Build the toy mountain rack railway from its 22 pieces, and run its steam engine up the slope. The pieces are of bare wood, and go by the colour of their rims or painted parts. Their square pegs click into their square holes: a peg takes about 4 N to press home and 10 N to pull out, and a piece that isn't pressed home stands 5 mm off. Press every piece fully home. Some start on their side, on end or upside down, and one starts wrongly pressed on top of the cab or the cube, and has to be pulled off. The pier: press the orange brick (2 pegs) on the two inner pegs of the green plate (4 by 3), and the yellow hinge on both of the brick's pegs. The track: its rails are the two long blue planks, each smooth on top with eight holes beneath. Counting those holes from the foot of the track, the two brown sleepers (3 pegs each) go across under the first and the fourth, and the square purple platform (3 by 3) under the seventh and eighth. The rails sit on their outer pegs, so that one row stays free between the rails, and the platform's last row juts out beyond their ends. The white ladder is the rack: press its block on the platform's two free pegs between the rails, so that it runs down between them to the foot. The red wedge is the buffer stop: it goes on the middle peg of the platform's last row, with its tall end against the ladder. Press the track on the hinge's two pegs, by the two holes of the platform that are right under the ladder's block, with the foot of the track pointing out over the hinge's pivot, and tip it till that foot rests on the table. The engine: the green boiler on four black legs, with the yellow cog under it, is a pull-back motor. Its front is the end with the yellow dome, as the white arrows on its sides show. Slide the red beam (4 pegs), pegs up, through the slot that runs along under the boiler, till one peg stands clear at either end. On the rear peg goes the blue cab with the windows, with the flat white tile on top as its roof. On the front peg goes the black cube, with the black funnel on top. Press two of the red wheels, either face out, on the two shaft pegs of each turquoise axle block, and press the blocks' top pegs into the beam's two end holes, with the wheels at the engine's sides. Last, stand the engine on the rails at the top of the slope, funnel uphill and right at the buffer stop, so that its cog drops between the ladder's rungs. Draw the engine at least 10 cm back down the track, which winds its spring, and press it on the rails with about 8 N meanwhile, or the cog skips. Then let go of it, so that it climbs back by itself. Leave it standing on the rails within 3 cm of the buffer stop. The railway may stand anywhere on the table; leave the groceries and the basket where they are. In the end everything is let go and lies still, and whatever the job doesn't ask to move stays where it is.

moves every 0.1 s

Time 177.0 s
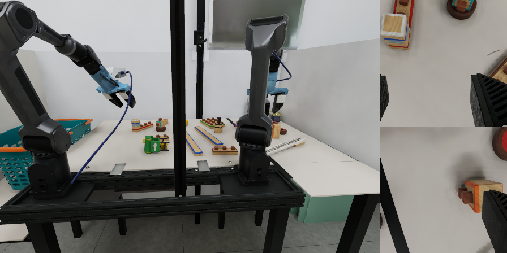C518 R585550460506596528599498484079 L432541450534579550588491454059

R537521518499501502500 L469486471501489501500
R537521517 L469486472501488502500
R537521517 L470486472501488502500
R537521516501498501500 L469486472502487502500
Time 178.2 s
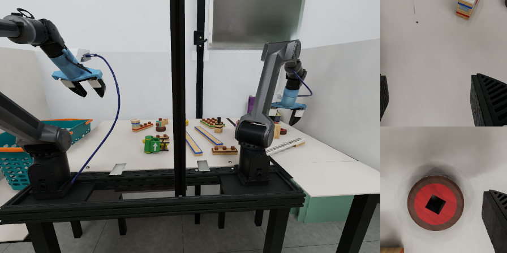C518 R614568472501596529599502489079 L409526425509575566599498489059

R503500501 L487496491499492501500
R503501501 L488494493500493501500
R502501500 L489494494500494501500
R502501500 L490494494500495501500
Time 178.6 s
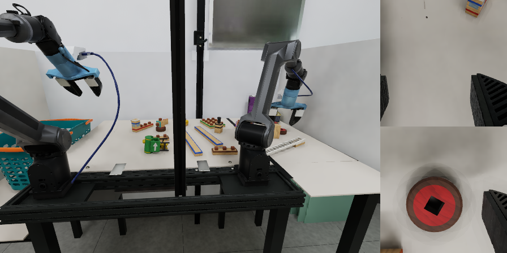C518 R615568472501596529599502489079 L407525423505575566600498494059

L489495494500494501500
L490495495500495501500
L492497497500496501500
L494498499500497501500
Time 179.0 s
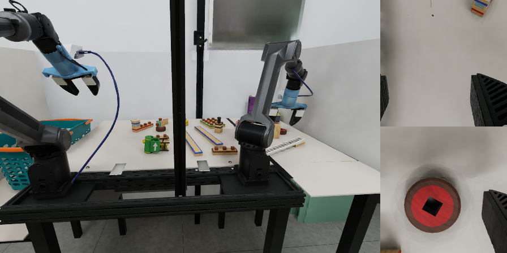C518 R615568472502595530599502489079 L406523421503575566600498498059

L495498500
L495498500
L495498501
L496499501
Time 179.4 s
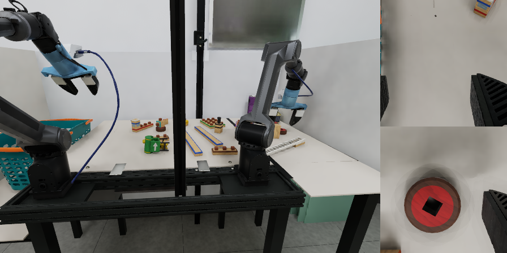C518 R615568472502595530599502489079 L405523421502575566600499499059

L498499500
hold
hold
hold
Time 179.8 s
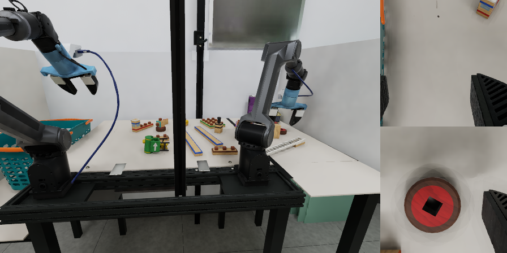C518 R615568472502595530599502489079 L404523421501575566600499500059

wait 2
R500508500
R501514500
R500518499
R499515498
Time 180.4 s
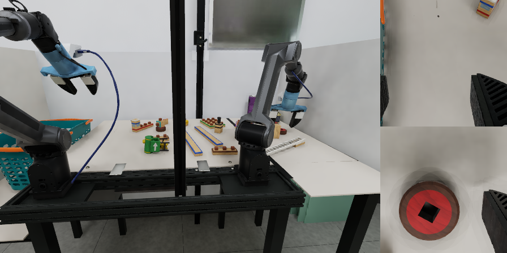C518 R616571473502595530599501489079 L404523421501575566600499500059

R498512498
R499510498
R498511498
R498512498
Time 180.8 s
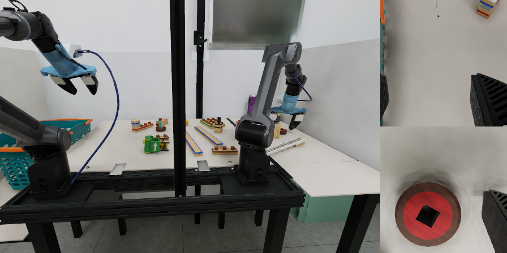C518 R616574473502595530599501489079 L404523421501575566600499500059

R498512498
R498512499
R498509499
R498506498
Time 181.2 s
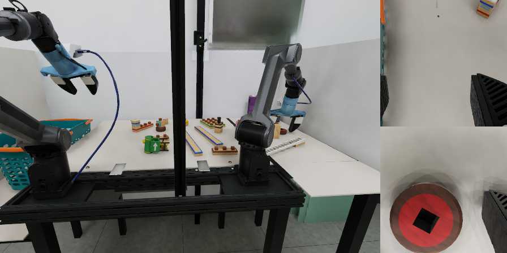C518 R616577473502595530599501488079 L404523421501575566600499500059

R497503498
R497502498
R497502498
R497502498
R498502499
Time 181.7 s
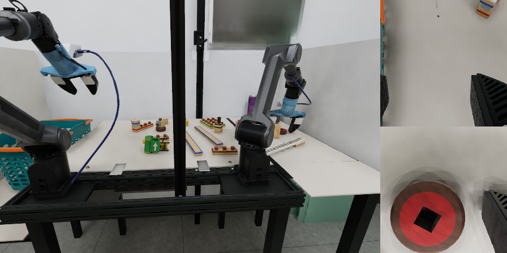C518 R615578472502595530599502488079 L404523421501575566600499500059

hold
hold
hold
R499500500500500500460
R499500500500500499460
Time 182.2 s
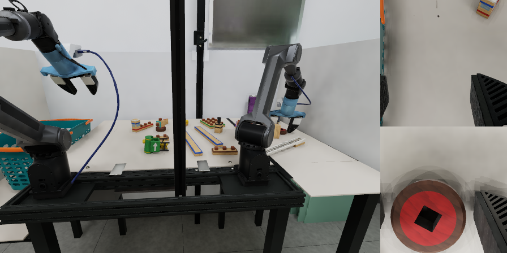C518 R615578472502595530599502488066 L404523421501575566600499500059

R500500500500500500460
R500499501500500500460
R500499501500500500460
R500499501500500500460
